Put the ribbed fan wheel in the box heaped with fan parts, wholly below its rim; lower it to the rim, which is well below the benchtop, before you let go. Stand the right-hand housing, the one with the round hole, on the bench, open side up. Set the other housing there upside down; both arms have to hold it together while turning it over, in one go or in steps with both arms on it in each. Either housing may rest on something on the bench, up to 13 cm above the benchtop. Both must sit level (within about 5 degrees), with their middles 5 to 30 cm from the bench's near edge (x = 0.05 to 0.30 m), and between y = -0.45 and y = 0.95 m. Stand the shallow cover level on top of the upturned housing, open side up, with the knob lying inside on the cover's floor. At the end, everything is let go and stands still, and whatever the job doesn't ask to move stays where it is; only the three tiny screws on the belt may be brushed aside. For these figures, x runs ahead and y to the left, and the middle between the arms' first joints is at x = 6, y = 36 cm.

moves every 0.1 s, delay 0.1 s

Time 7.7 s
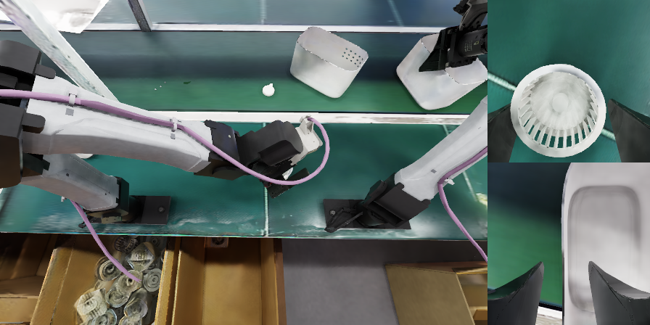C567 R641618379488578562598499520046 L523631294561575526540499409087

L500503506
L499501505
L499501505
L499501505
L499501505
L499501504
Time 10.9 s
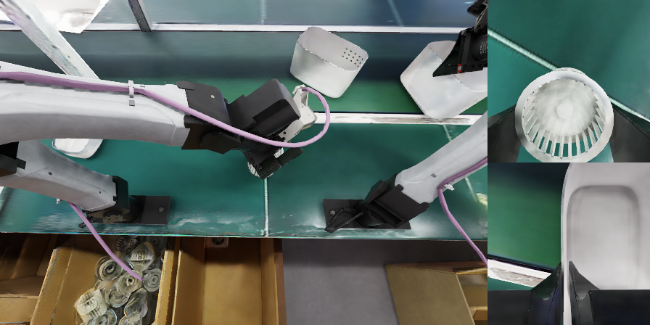C567 R638613364486581557599507514005 L512617301552581526547498412074

R498482471507501498495 L470493501494494501490
R495482467507501498495 L461501500492493504490
R493482458506502498495 L452502503491491505490
R496481469506501497495 L464501500493493503490
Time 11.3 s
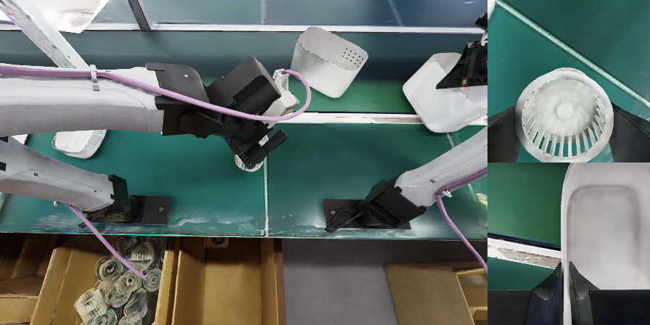C567 R637612351489581558599508509005 L501614304547584526555495417074

R495482469506501496495 L464501498493493503490
R491485465506501497495 L458504497492493504490
R490486457505503497495 L450504499492491505490
R493485469505502496495 L464502497494493503490
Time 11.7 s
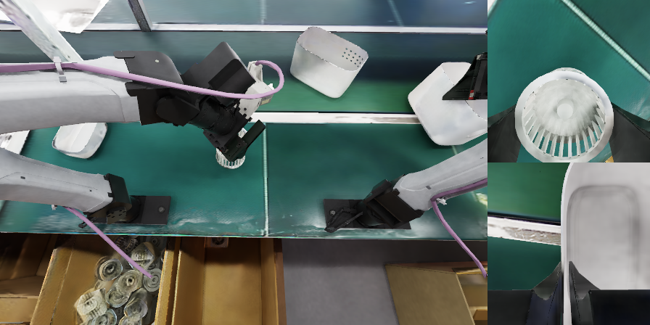C567 R636610340493580559600506504005 L489613306541588525563492423074

R491487469505501496495 L465503496494494503490
R488491465505502496495 L459505495493493505490
R487493457504503496495 L451506496493491506490
R489492469504502497495 L464504495495494504490
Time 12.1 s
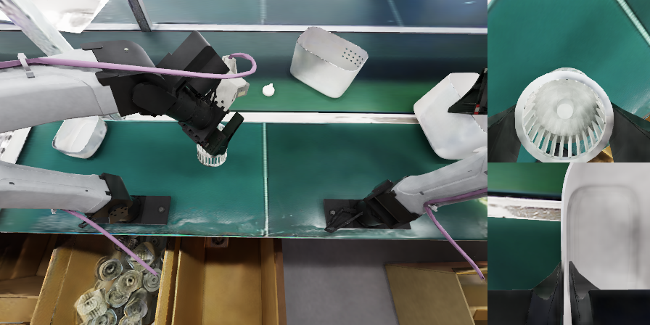C567 R633609329497580560600504500005 L479613308535591523570491430074

R489495474505501496495 L464504494495494503490
R487500473505502496495 L459506492494492505490
R485503468504503496495 L452506492494490506490
R490498477505501496495 L465505492496494504490
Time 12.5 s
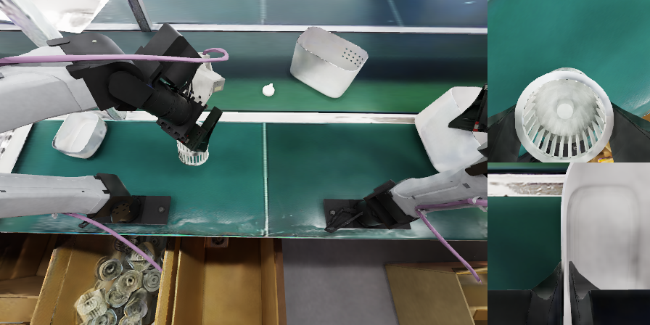C567 R630611319502580560600502494005 L467612308528593523578491438074

R492502485505500496495 L465505491496494504490
R491507488504499497495 L460506489495492505490
R490511488504500497495 L453506488495490506490
R494505492505500497495 L465505489496494504490
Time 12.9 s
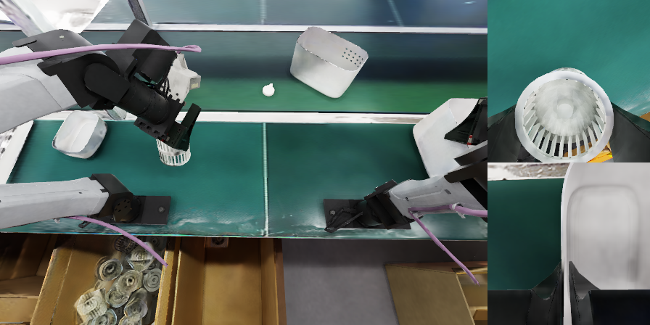C567 R628614314504580560600501492005 L456612308522595523585493448074

R497504496505499497495 L465505488496493505490
R498505500505499497495 L461506487496491506490
R498507500505498497495 L455506486496489507490
R497505500504499498495 L454506489497488506490
